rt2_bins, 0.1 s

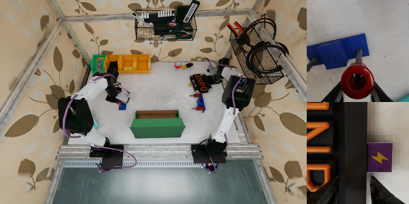R 495 -405 39, 36 6 -93, 17 -99 0, 34. L 305 257 115, 5 0 -100, -96 27 -4, 28. Camera -114 -4 840, 49 3 -87, 0 -100 -4

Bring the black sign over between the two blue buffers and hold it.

0 128 128 128 127 129 128 164 128 128 128 128 128 128 255
